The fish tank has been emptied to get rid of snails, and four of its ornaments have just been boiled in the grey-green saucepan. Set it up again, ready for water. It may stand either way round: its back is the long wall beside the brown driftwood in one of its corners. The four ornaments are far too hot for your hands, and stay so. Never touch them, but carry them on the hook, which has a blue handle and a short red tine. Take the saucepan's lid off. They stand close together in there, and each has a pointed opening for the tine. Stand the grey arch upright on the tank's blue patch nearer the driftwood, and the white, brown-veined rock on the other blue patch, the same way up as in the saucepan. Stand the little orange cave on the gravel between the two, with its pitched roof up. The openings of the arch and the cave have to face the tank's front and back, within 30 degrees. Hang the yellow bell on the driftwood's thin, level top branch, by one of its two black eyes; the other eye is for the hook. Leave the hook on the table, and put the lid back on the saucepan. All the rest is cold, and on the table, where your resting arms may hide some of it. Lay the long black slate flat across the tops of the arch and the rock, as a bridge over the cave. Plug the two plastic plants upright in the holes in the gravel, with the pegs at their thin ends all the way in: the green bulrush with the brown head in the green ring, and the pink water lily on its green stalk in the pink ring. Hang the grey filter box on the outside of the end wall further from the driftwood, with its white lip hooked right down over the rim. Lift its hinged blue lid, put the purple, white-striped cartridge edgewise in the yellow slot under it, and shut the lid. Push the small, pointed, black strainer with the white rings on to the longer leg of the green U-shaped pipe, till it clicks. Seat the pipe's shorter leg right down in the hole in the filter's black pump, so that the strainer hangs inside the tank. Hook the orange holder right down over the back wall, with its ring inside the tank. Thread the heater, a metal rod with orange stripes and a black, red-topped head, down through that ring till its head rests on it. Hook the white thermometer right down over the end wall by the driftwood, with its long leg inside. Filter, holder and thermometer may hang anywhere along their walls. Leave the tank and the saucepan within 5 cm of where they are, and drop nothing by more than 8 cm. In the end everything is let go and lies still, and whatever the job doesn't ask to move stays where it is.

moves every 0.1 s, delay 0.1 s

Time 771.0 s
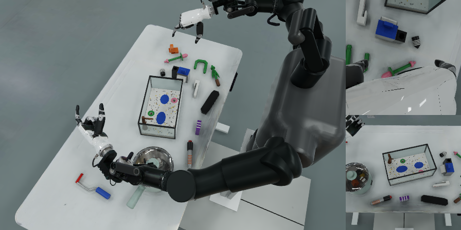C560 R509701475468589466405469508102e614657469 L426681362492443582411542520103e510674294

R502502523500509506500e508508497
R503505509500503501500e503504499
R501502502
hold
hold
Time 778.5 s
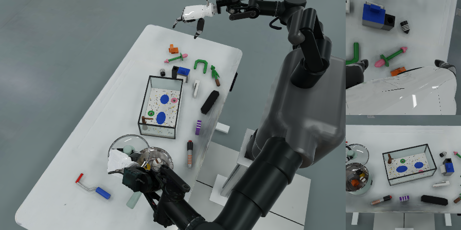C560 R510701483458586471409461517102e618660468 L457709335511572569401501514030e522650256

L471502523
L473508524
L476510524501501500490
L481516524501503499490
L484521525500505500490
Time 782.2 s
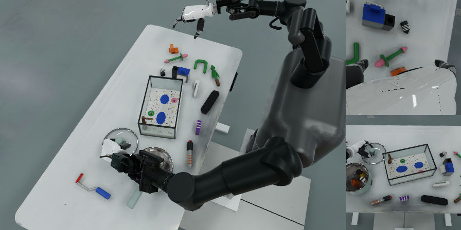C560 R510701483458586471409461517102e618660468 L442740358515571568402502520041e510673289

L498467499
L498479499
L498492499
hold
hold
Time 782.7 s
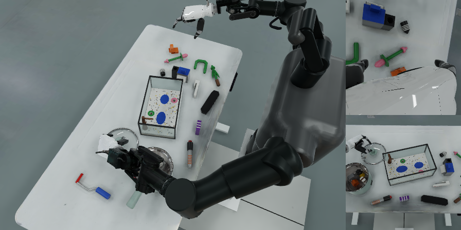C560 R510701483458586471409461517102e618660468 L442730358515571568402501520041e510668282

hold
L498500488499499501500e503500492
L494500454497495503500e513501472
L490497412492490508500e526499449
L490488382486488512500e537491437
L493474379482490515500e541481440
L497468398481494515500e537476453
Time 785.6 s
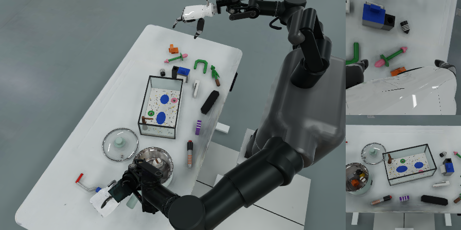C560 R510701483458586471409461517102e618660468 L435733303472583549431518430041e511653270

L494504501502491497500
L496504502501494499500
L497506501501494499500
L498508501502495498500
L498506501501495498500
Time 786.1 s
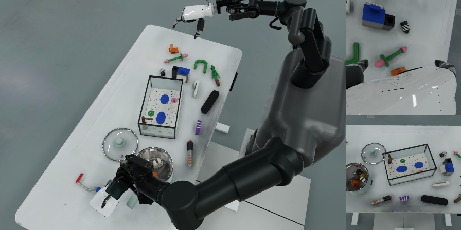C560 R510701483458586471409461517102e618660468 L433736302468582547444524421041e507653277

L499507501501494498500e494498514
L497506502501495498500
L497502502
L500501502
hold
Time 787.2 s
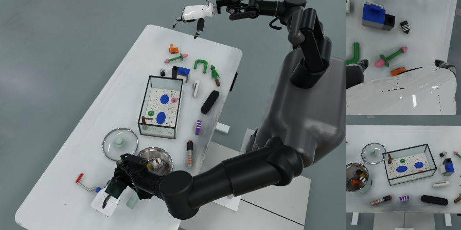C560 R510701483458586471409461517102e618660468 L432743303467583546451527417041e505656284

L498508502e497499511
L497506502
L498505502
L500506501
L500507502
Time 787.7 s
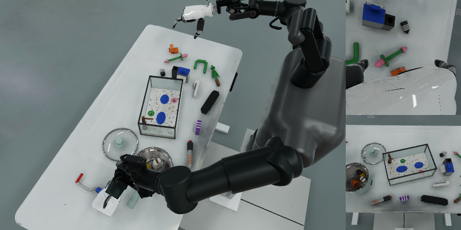C560 R510701483458586471409461517102e618660468 L431746303467582546451527417041e505658288

L500506501
L500504501500500500460e498498507
L501503501500500500460e498496507
L499500501500501501485
L499500501500500500485
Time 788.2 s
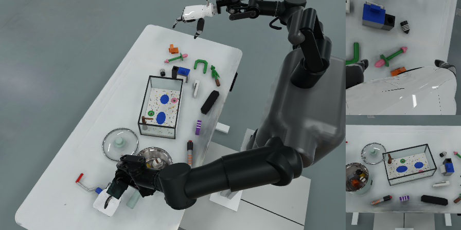C560 R510701483458586471409461517102e618660468 L431748304467582546451527417021e504658290

L500500500500500500485
hold
hold
hold
hold
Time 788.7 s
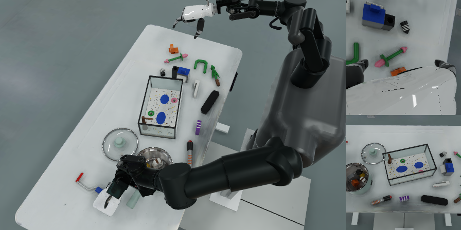C560 R510701483458586471409461517102e618660468 L431748304467582546451527417021e504657290

L507484509506503497490
L514467519511507494490
L515455524512508494490
L518455526512507495490
L521458530511506495490
L523460531511506495490e507466489
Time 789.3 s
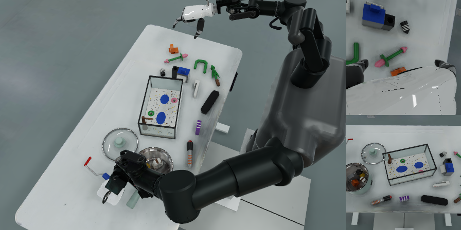C560 R510701483458586471409461517102e618660468 L441733315482576563446546429021e506643280

L525463535511507495490e507469493
L525464534510507496490
L523471531509505496490
L520477526507504496490
L520481525507504496490e503484502
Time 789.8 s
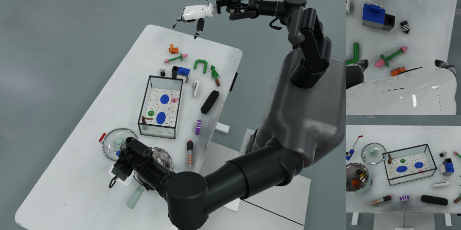C560 R510701483458586471409461517102e618660468 L455717331497565576446563444021e509632276

L512488516505503498490e502485505
L511488516504504499490
L518486522505504497490
L522484526507504495490
L512490516504502498490
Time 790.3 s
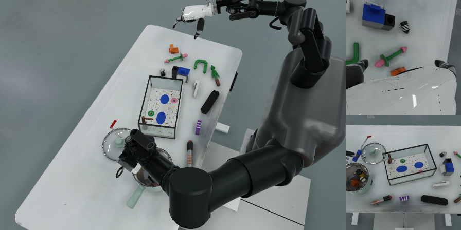C560 R510701483458586471409461517102e618660468 L464710341506557582447571454021e510626277

L513491516504503498490e501488508
L519489523506504496490e501486510
L522487528507505496490
L513492517504503498490
L514494517504503498490
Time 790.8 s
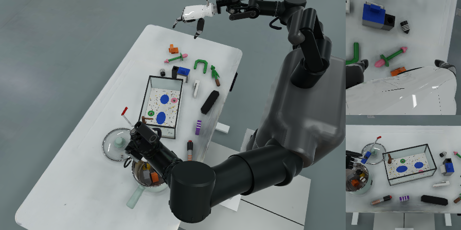C560 R510701483458586471409461517102e618660468 L473706350514549586450578463021e511622279

L520492524506503496490e499493509
L524492528507504495490e499492511
L514495516504503498490
L515497516504503497490
L521496523506503495490
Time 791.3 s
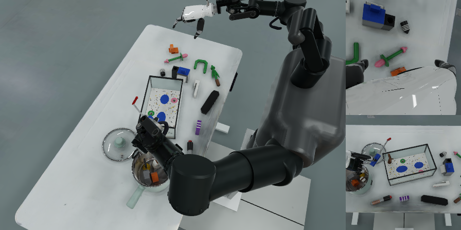C560 R510701483458586471409461517102e618660468 L482703360521540589454584472021e510621282

L526495528507504495490
L516498517504503497490e498496510
L516500517504503496490e497497512
L520499523506503496490
L526499527508504495490
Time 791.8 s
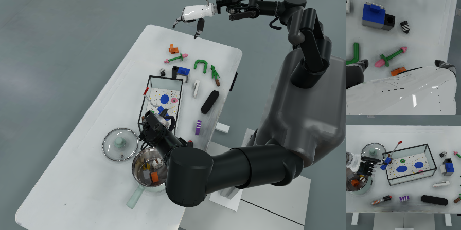C560 R510701483458586471409461517102e618660468 L492701370528530591460590483021e509621286

L517500516504503496490
L517502516504503496490
L520502521507503495490
L522503522507503494490
L518503517505503496490
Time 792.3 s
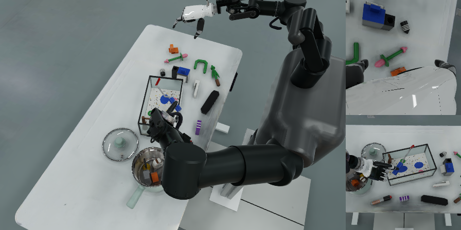C560 R510701483458586471409461517102e618660468 L502702380534518592467594494021e506625290

L514503514505503496490
L512503512505502496490
L509503510505501496490
L507501508504502497490
L506501507503501498490
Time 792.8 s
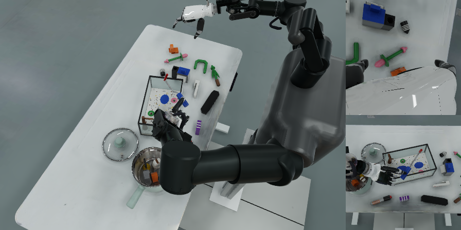C560 R510701483458586471409461517102e618660468 L509703386539507592474597503021e504630293

L506501506503501498490
L506501506503502498490
L505501506503501498490
L505501505502501498490
L503501503
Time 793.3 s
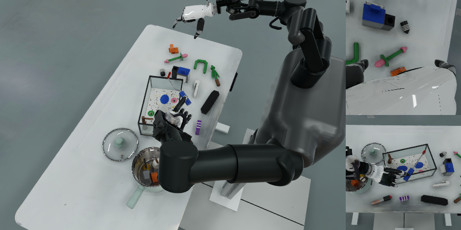C560 R510701483458586471409461517102e618660468 L511704388541502591478597508021e504632295

L500500502
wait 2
L501499501
L501499501
hold
R495500489499499500500e497502500
R485500457497493498500e487505500
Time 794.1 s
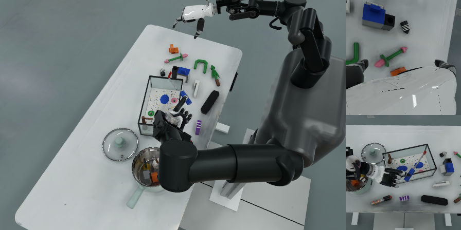C560 R510701482458586471409462517102e616660468 L512704389541501591479597508021e503633295

R474496414497485496500e473507499
R472487381500477495500e460506497
R482479363505471496500e450502495
R499474362511468498500e445497491
R516473376516468500500e446491488
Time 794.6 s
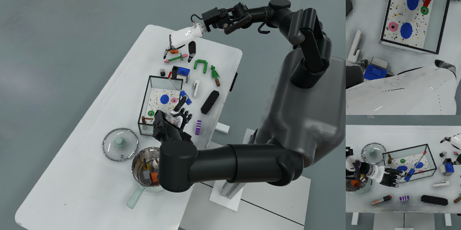C560 R501701433481591463405474485102e601662467 L512704389541501591479597508021e503633295

R526477400519471502500e451486487
R526481430518476505500e461485487
R517486459512485505500e476489491
R506493484505494503500e490494496
R501497496
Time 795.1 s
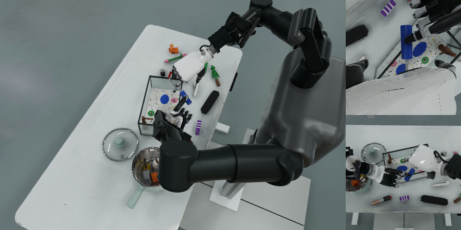C560 R511694395491598484419483444102e582657463 L512704389541501591479597508021e503633295

hold
hold
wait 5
R500500500500500500460
R500500500500500500460
R500500500500500500463
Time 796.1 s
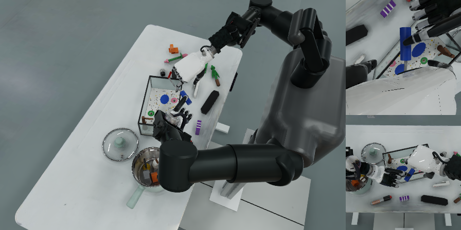C560 R511693395490598484419483444070e582657463 L512704389541501591479597508021e503633295

R500500500500500500479
R500500500500500500492
hold
hold
hold
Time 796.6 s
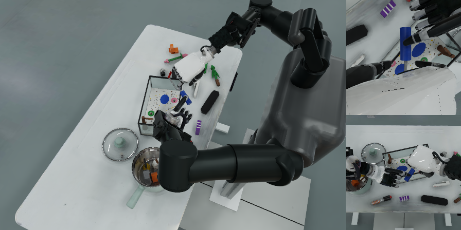C560 R511693395490598484419483444038e582657463 L512704389541501591479597508021e503633295

hold
R499504498
R499507497
R498508496499499500500
R498509497
R499508498
R499507497
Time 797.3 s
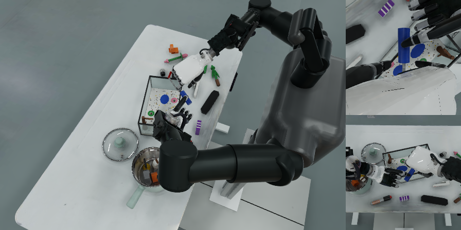C560 R510696394489598484420482443038e581658462 L512704389541501591479597508021e503633295

R499505498
R500505498
R500506499
R500506499
R500505498
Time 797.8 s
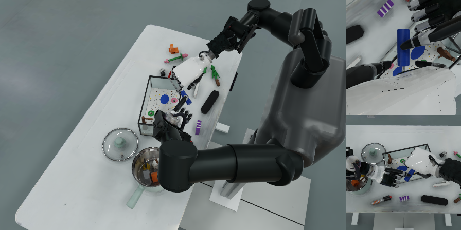C560 R509698393489598484420482443038e581659462 L512704389541501591479597508021e503633295

R500505498
R500505499
R500505499
R500504499
R500504499
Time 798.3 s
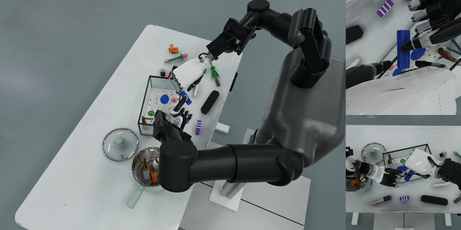C560 R509700393490598484420482443038e581660462 L512704389541501591479597508021e503633295

R500504499
R500504498
R500504498
R500504499
R500504500
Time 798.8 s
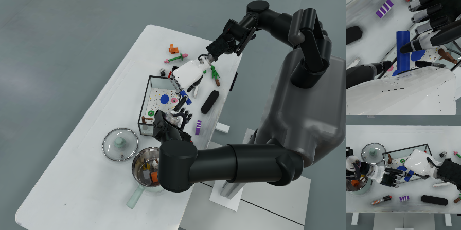C560 R509701393490598484420482443038e581661461 L512704389541501591479597508021e503633295

R500504499
R500504499
R500504499
R500504499
R500503499499500500464
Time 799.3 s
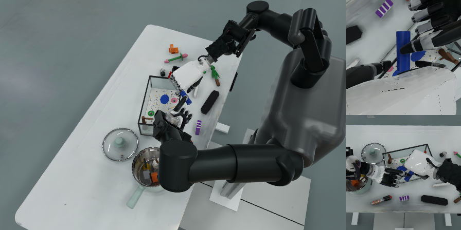C560 R509702393489598484420482443038e581661461 L512704389541501591479597508021e503633295

R500501499499500500464
R500501499499500499486
R500501500499500499486
R500501500500500500486
hold
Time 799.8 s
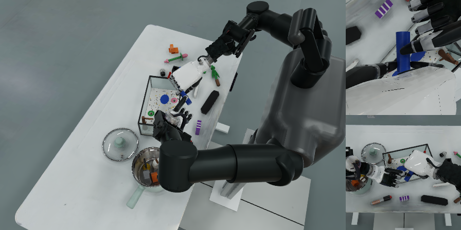C560 R509703392490598483420482443020e581662461 L512704389541501591479597508021e503633295

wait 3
L500499500501500500525
L500499500501500500525
L500499500500500500513
L498501500499499500505
hold
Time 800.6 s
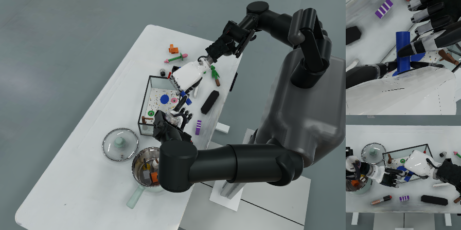C560 R509703392490598483420482443020e581662461 L512704389541501591479597509033e504633295

hold
hold
L495501488
L490500477
L487501470
L487501470
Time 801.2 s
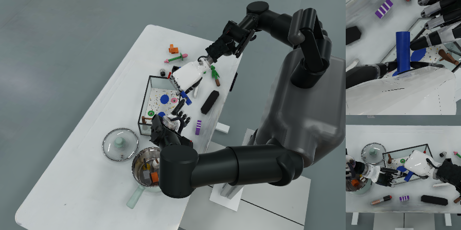C560 R509703392490598483420482443020e581662461 L509703383541501591479597509033e504632291

L486500475498502507500
L483498480497505513500
L480495482497507516500
L478497480496507517500
L476497478495507517500
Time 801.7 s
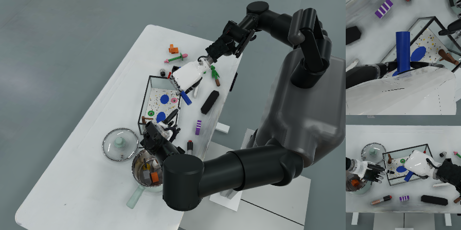C560 R509703392490598483420482443020e581662461 L501703372548512587462592508033e507628285

L476497477496507517500
L475497476496507517500
L475498476496506517500
L475497476496506517500
L476497476496507516500
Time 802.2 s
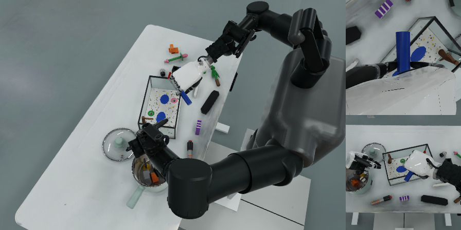C560 R509703392490598483420482443020e581662461 L489703360552535578436576509033e510623280

L475497476496507517500
L475498475496507517500
L476498475497507517500
L476499475497506517500
L476499476496506516500
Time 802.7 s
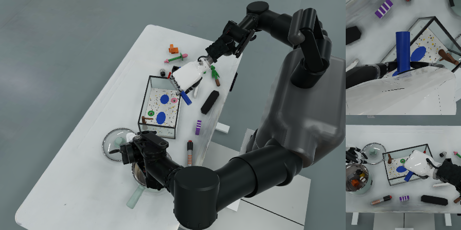C560 R509703392490598483420482443020e581662461 L477702349548555568417553516033e513621275

L476498476496506516500
L477498476496507517500
L477499475496507517500
L478499476497507516500
L478500476497506516500
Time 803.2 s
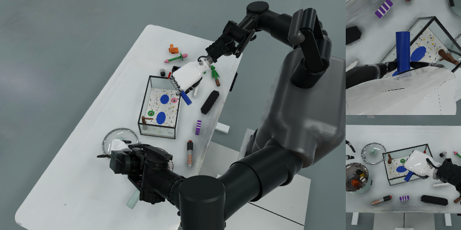C560 R509703392490598483420482443020e581662461 L464701337537572558407526526033e515621271

L479501475496506517500
L479500476496506517500
L480500477496506516500
L481501476496507516500e504509490
L481502477496507516500e504510490
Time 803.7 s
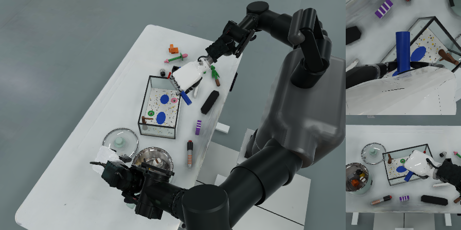C560 R509703392490598483420482443020e581662461 L453701326519585550407498538033e517623267

L482502478497506516500
L490502486498503509500
L492502487498502508500
L490501487497504510500
L490502486497504509500
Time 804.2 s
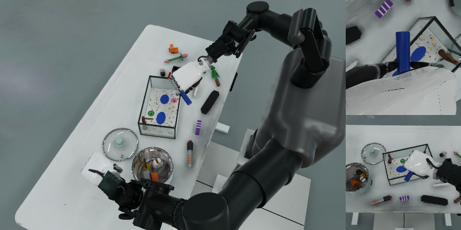C560 R509703392490598483420482443020e581662461 L446701319503589545414479547034e518626264

L494502491499502505500
L496502493499502504500
L496502493498502505500
L495502492498502505500
L496502493499502504500
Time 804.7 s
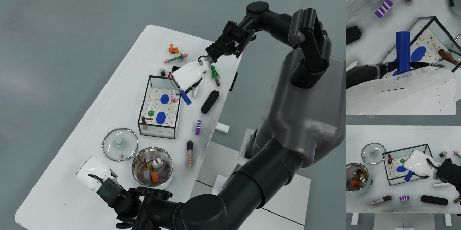C560 R509703392490598483420482443020e581662461 L442701315495590543420471552034e518627264

L495502493499502504500
L496502494498502505500
L497501495499501503500
L499502497
L500501498
